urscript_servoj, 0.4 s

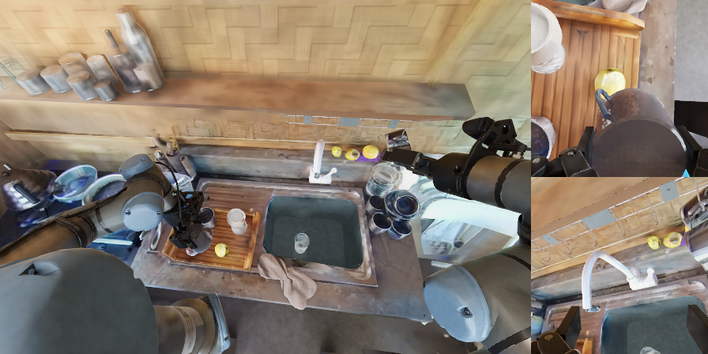R joints -68 -59 -137 -23 93 33, 439 -249 627, 69 33 -64, 1 -89 -46, 88. L joints -60 -85 -138 -65 82 116, 314 285 345, -19 -28 -94, -98 -5 21, 70. Camera 74 2 1055, 57 10 -82, 12 -99 -4
servoj([-1.1800, -1.0361, -2.3942, -0.4066, 1.6164, 0.5809]) # right
rq_move(0) # right
servoj([-1.0474, -1.4810, -2.4034, -1.1414, 1.4238, 2.0215]) # left
rq_move(51) # left

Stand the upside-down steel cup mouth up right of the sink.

servoj([-1.2040, -1.5915, -2.5730, 0.6342, 1.8892, 0.8884]) # right
servoj([-1.1557, -1.8423, -2.0772, -1.6329, 1.1907, 2.4825]) # left
rq_move(168) # left
